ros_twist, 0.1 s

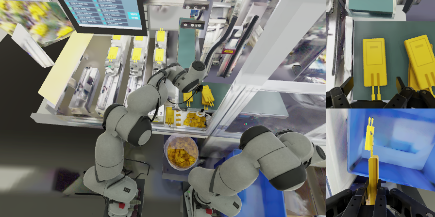R 201 -661 108, 5 23 -97, -100 -3 -6, 18. L 624 -161 284, 26 -4 -96, -2 -100 3, 88. Camera -86 3 1206, 52 2 -85, 6 -100 2

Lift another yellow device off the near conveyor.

right_twist: {linear: {x: -0.019, y: -0.102, z: -0.254}, angular: {x: -0.35, y: 0.02, z: -0.33}}
right_gripper: {position: 0.000}
left_twist: {linear: {x: 0.001, y: 0.004, z: -0.001}, angular: {x: 0.00, y: 0.00, z: 0.00}}
left_gripper: {position: 0.088}
